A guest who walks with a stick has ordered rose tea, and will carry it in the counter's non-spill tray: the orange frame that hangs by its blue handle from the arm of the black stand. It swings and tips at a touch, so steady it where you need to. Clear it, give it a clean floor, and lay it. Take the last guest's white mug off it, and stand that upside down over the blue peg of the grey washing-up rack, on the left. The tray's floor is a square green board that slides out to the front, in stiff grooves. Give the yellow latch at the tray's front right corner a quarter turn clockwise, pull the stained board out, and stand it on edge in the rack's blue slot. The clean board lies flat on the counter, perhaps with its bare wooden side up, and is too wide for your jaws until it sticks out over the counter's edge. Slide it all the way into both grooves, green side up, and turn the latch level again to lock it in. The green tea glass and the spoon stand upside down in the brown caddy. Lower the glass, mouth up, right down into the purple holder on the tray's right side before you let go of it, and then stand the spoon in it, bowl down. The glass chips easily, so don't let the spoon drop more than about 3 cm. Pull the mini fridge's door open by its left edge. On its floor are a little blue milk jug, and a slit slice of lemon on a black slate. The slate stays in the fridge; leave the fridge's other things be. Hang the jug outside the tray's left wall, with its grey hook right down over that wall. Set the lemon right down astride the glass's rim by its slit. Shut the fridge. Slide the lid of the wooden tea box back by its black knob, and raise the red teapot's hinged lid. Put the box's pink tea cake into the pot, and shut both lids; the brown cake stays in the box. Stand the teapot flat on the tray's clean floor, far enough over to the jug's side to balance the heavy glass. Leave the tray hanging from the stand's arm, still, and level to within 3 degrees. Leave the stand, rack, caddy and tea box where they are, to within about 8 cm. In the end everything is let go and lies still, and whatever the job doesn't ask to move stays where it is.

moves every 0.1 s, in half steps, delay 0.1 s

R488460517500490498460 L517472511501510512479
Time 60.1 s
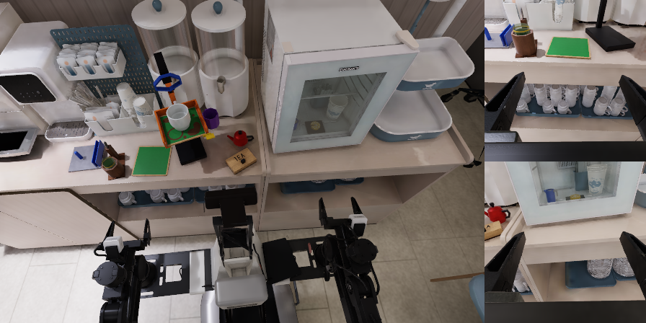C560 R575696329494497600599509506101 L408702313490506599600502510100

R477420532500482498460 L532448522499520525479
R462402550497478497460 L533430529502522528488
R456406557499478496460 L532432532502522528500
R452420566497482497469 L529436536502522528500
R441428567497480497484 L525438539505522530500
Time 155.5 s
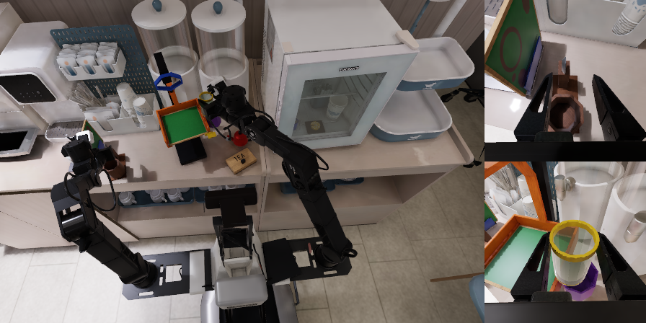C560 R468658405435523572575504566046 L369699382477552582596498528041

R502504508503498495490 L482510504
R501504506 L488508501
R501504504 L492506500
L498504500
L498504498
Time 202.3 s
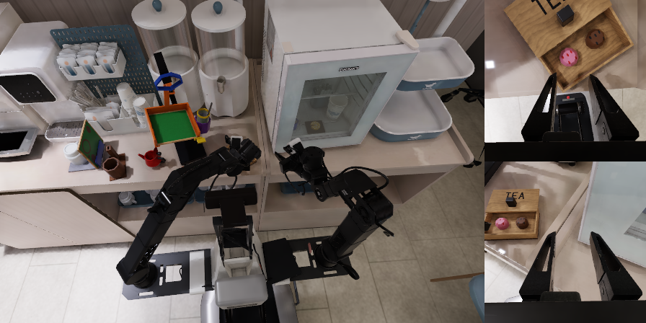C560 R534705381451537579585500553037 L493720375500584554600502496032

L502504498
hold
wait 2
L495516513
L492532527
L490540527
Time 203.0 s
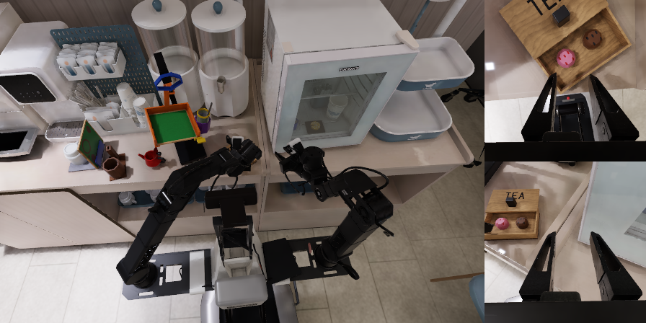C560 R534705381451537579585500553037 L494721376501584555600502495032

L490540521
L495532515
L498528517
L494520512500500502467
L495510505500500502467
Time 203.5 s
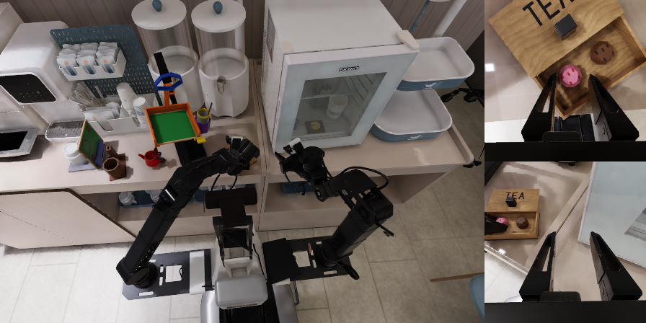C560 R534705381451537579585500553037 L493728381500584555600503495028

L496504501500500500477
L496504499498500500477
L496504499498498500477
L496504501
L496504501
L496480484
L497454468
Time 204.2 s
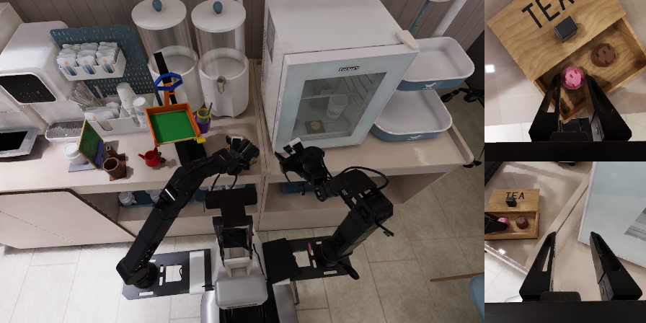C560 R534705381451537579585500553037 L492728381500584555600503495024

L502456473
R472510502 L502452471497504495490
R444520507 L490452463490504492490
R430528506 L485450460488502492490
R430528506500496500500 L478446456487502489490
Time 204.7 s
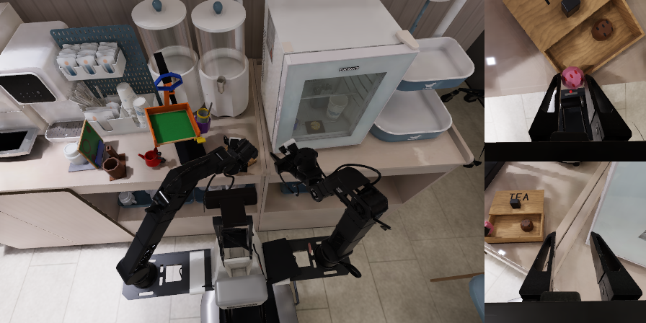C560 R528707382451537579585500553037 L490720373502587549600502493024

R428524506 L472452449481504488490
R428524506502496502500 L465454446479504488490
R428524506 L467454446479502488490
R430524508 L466458442479502488490
R428524508500496502500 L466458440478502486490
